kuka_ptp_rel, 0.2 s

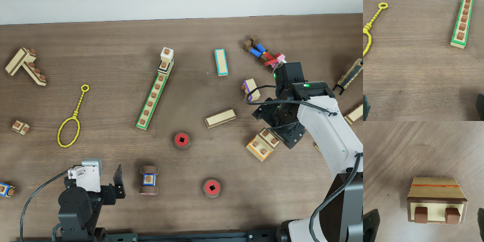R joints 2 93 67 -61 0 51, 294 -233 97, 5 0 -100, -74 -67 -3, 85. L joints -2 1 9 -40 3 -2, 195 236 100, 84 -7 -54, -4 -100 7, 94. Camera 29 31 896, 35 -1 -94, -3 -100 0

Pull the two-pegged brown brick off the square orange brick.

R: PTP_REL {A1 0.04, A2 0.57, A3 -2.31, A4 2.94, A5 -0.12, A6 0.28}
R: GRIP(85.2)
